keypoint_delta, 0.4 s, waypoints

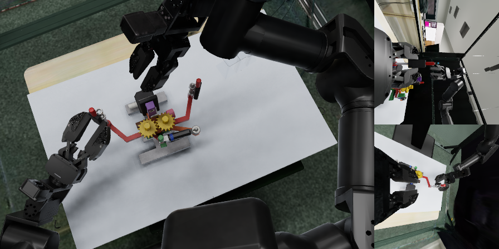R -100 783 335, -48 82 -31, -54 0 84, 22. L -213 847 253, 52 -26 81, 84 0 -54, 30. Camera 1046, 1 96 28, 100 -1 0

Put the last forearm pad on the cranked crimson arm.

R500500500497500503502500496 L500513500475501516525502484
